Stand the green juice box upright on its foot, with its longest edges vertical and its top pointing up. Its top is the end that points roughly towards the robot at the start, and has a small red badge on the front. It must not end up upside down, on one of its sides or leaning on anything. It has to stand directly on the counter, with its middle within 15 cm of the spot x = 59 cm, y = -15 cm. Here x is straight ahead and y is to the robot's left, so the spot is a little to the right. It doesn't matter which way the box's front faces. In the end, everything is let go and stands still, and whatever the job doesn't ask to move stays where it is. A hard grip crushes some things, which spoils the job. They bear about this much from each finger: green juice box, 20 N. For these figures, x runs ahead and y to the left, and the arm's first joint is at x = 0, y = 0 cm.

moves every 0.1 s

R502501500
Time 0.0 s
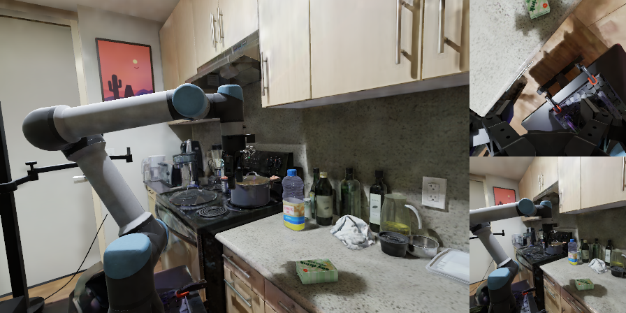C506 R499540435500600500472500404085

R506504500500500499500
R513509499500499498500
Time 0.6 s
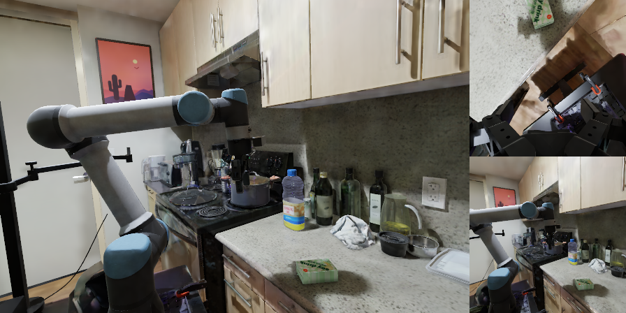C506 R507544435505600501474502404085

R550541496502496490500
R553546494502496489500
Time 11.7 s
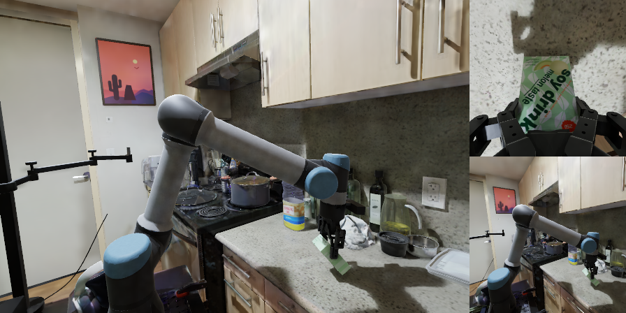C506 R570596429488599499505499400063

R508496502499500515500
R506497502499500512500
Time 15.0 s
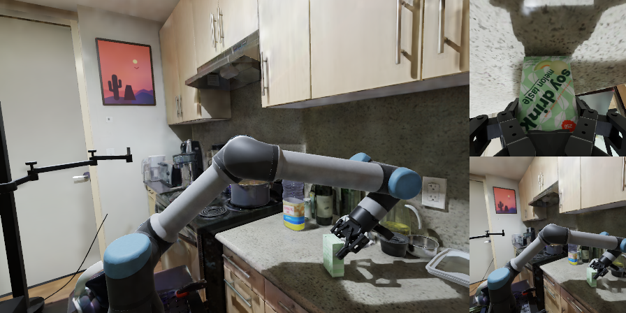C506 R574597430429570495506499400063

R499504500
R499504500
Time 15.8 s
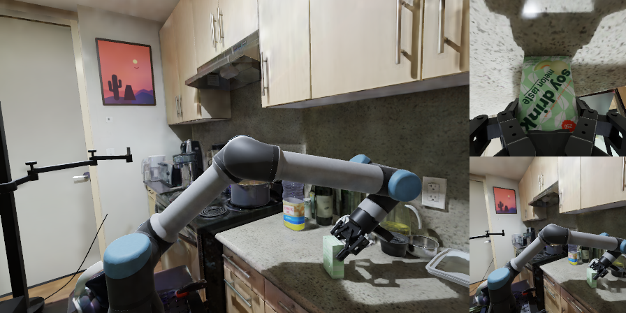C506 R574598430429570495506499400063

R499504500
R500500500
hold
R500499500
R500498499
hold
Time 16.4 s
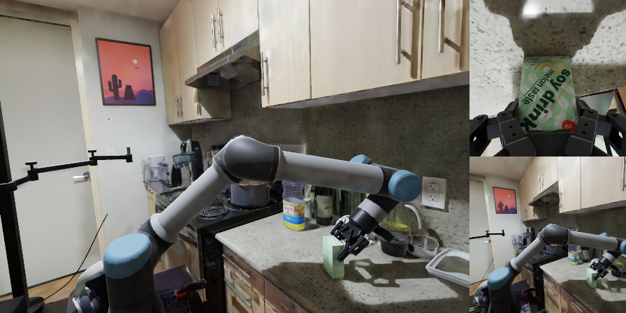C506 R573598430429570495506499400063

R500498500500500500522
R500498500500500500522
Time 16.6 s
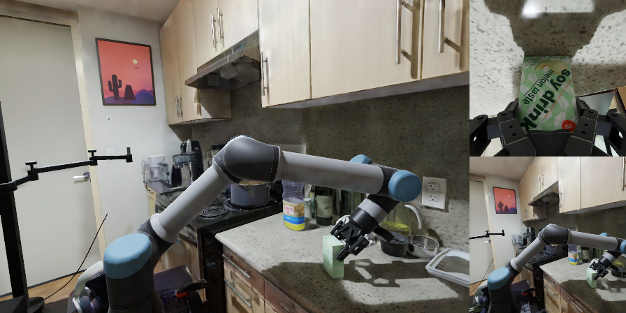C506 R573598430429570495506499400063

R500499500500500500522
R500499500500500500522
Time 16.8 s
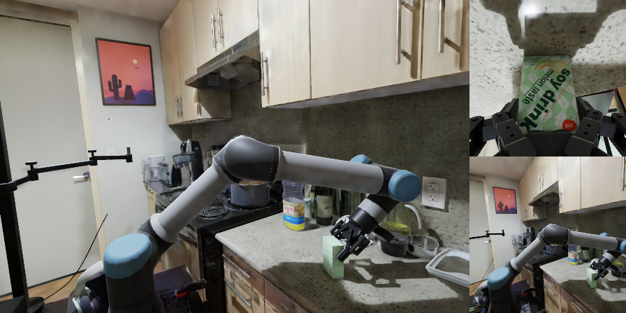C506 R573598430429570495506499400077

R500499500500500500515
hold
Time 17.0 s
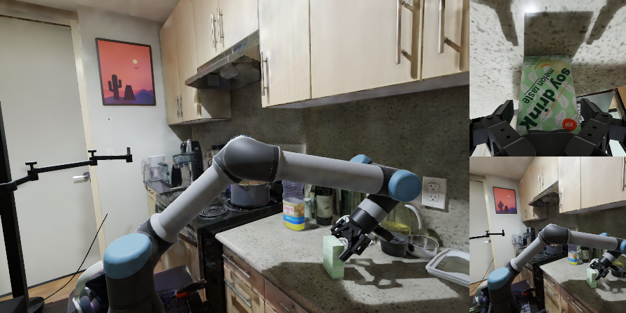C506 R573598430429570495506499400085

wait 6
R508490500
R515479500
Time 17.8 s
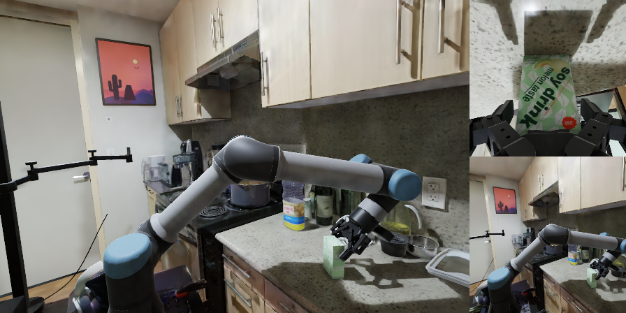C506 R574597430429570495506499400085

R523461501
R527446502
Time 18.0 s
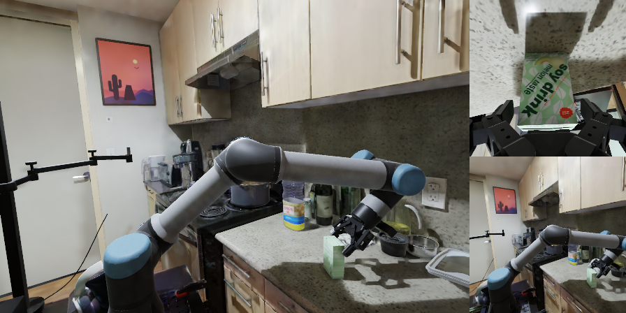C506 R577593430429570495506499400085

R526434502
R524426502
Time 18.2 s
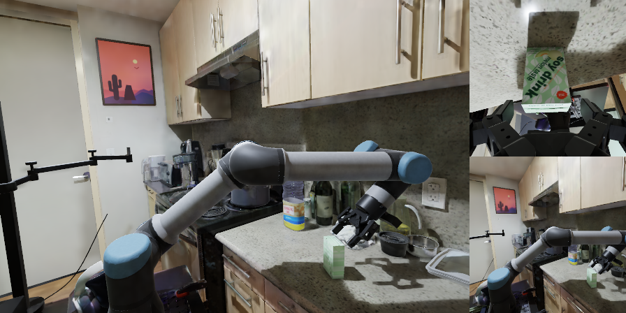C506 R580585430429570495506499400085

R516442502
R510460501
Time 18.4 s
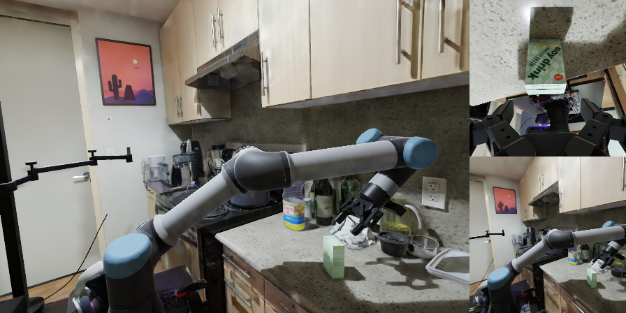C506 R583577430429570495506499400085

R504478501
R501490501
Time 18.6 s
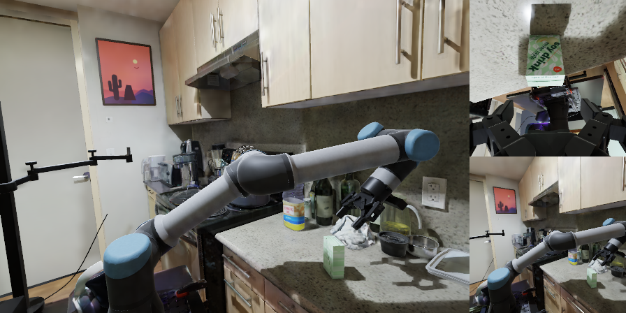C506 R583573431429570495506499400085

R500496501
hold
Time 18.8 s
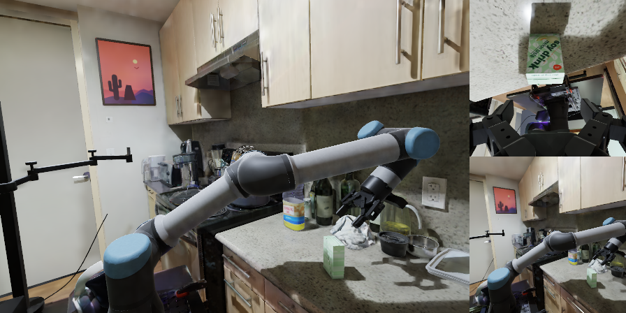C506 R583572431429570495506499400085

hold
hold
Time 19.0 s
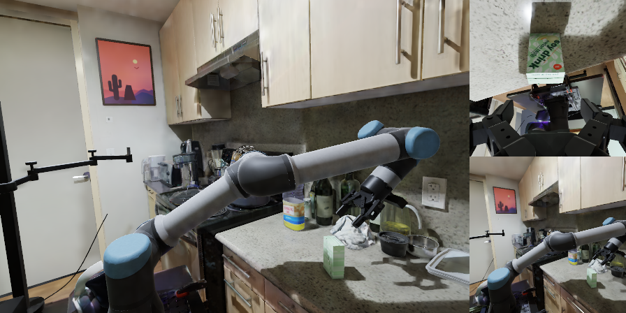C506 R583572431429570495506499400085

hold
hold
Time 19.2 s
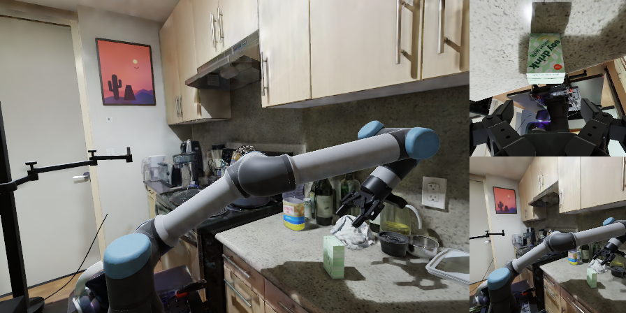C506 R583572431429570495506499400085

hold
hold
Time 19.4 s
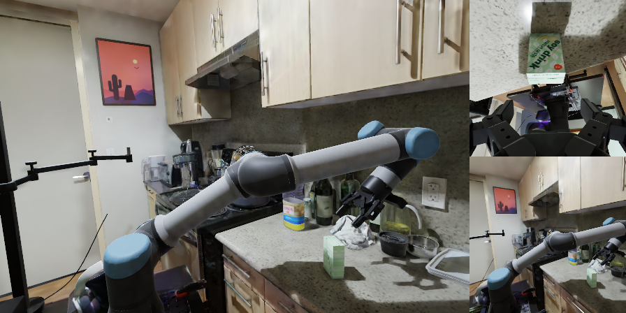C506 R583572431429570495506499400085

hold
hold
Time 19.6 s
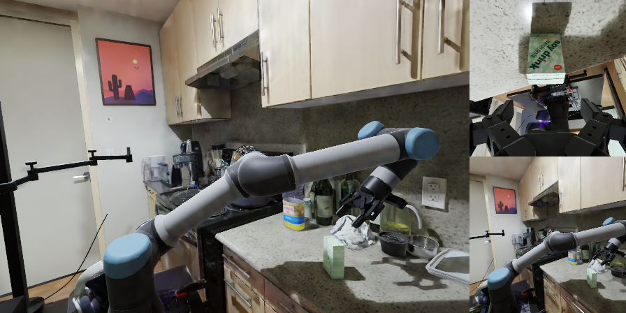C506 R583573431429570495506499400085

hold
hold
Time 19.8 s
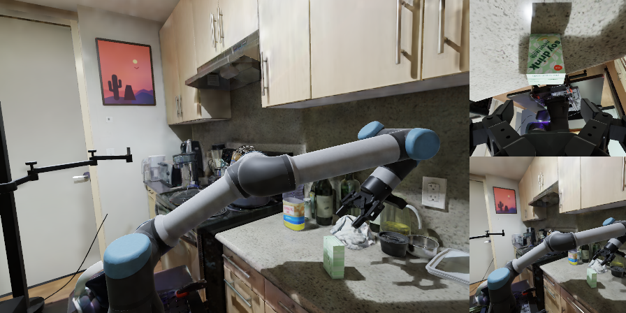C506 R583573431428570495506499400085

hold
hold
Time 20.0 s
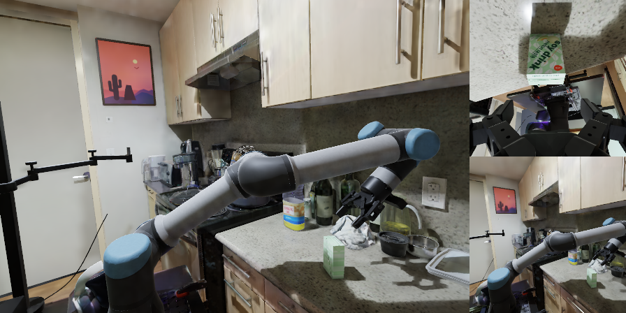C506 R583573431428570495506499400085

hold
hold
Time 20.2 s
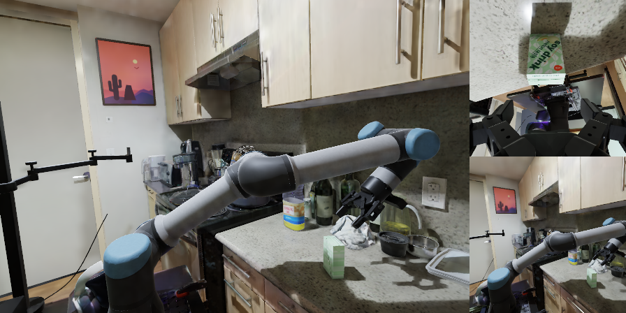C506 R583573431428570495506499400085

done
